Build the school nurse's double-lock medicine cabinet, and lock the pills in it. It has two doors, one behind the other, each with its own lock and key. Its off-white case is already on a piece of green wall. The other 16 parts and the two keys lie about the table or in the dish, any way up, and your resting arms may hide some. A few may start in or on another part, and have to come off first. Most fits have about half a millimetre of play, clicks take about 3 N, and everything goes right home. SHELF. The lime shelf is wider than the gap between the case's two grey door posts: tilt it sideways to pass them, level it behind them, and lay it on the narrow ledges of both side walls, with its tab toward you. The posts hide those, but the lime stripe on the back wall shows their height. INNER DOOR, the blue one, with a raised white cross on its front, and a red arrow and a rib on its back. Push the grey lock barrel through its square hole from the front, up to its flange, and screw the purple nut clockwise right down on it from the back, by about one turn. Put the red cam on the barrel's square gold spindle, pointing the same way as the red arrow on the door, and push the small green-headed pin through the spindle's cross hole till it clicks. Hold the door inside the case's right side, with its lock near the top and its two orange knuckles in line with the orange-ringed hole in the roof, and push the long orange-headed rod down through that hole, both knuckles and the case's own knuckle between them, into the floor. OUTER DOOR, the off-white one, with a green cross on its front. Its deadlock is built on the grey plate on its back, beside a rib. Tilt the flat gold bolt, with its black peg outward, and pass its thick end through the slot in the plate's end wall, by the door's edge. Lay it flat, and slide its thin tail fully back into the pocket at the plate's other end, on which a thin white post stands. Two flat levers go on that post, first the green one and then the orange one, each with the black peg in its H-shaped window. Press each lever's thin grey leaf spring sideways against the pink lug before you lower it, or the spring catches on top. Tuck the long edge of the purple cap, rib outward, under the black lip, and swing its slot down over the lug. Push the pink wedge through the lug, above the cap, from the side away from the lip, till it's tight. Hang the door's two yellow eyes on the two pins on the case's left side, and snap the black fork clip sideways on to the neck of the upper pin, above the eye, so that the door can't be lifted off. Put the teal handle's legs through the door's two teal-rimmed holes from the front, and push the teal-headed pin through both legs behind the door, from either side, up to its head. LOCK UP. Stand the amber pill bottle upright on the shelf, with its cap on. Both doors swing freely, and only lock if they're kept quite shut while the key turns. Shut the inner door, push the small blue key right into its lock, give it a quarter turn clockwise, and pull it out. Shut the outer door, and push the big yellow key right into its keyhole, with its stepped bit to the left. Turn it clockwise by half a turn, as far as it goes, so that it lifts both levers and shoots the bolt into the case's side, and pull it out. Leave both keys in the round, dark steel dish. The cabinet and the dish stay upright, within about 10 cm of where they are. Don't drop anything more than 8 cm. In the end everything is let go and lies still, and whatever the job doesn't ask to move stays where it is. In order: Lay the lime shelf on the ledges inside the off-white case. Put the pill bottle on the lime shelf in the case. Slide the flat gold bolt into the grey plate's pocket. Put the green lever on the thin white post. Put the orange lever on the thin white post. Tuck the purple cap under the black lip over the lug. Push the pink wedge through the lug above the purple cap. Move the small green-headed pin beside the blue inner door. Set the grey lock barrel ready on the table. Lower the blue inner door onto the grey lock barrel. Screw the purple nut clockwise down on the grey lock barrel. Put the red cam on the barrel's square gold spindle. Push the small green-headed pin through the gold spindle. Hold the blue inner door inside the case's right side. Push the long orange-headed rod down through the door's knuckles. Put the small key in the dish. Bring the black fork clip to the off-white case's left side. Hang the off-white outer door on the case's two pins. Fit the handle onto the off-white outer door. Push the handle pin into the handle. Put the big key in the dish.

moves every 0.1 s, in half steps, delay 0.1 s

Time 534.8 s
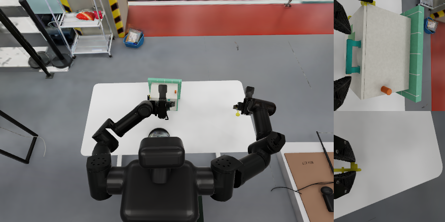C560 R623801423509589545597502477018e607715321 L495771420505576565600497496077e422736339

R456480500501502506490
R459480498501504506490
R443478494501506508490 Le482478513
R428476492499504510490 Le480476513
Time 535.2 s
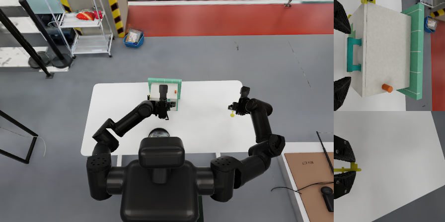C560 R612798421506590543596506474018e608717318 L496771419505576564600497495078e422735339

R457482498501504506490e493520493
R456480500501504506490e491524493 L502486488
R440478492499506508490 L499472476
R426474492501506510490 L498466472
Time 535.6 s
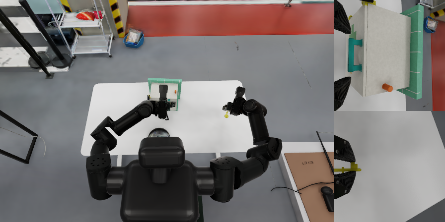C560 R602796418503591540595510470018e607721316 L495769418505576564600498495078e420733340

R457482498503504506490 L498482482e477476511
R455484498501504506490 L497486480501498496500e469476508
R445478494499506506490 L492484475501498494500
R426476490499506510490 L495482464499498492500
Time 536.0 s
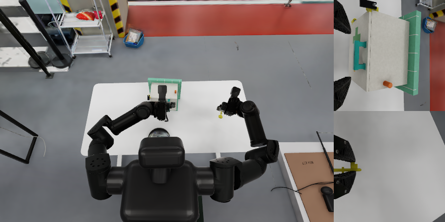C560 R591794415501592539593514466018e606725314 L495764414506576565600495496078e416731341

R457482496501504506490 L495490478499498494500
R455484496501504506490 L493498479501498492460
R444478492499508508490 L492504473500496484460
R426476488499506510490 L489506467499496482460
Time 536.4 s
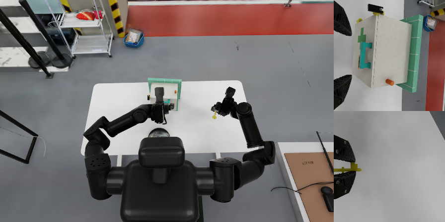C560 R579791413497593537591517463018e604728313 L494761409511574566599488497062e412731338

R457482496501504506490 L493504479498496488469e462488491
R455482496501504506490 L495504477498496488481e462484491
R444480492499506506490 L492504471500498486490
R426478488499506510490 L491508463499498482500
